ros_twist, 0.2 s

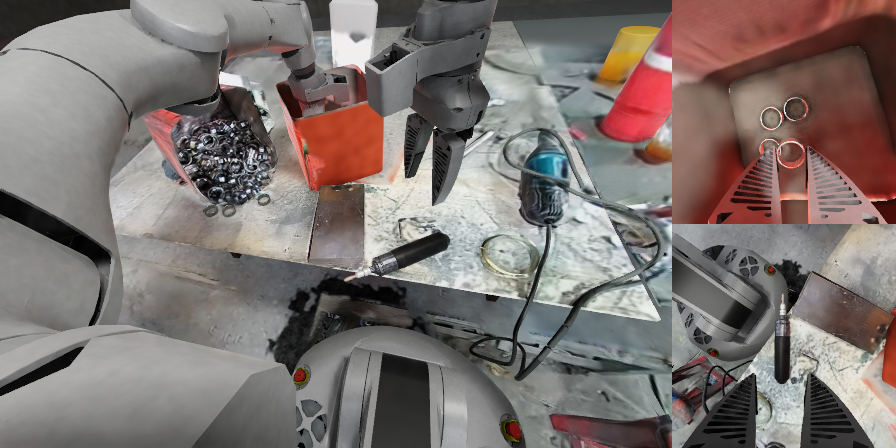R 388 8 218, 0 0 -100, 81 59 0, 65. L 727 285 55, 24 -2 -97, -92 -31 -22, 37. Base. Head 15 50. Camera 33 39 520, 62 23 -75, 23 -97 -10

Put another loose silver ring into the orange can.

right_twist: {linear: {x: 0.000, y: 0.000, z: 0.000}, angular: {x: 0.00, y: 0.00, z: 0.00}}
right_gripper: {position: 0.067}
left_twist: {linear: {x: -0.008, y: -0.002, z: -0.032}, angular: {x: 0.02, y: 0.04, z: -0.02}}
left_gripper: {position: 0.026}
cmd_vel: {linear: {x: 0.000, y: 0.000}, angular: {z: 0.00}}
head: {pan: 0.00, tilt: 0.00}
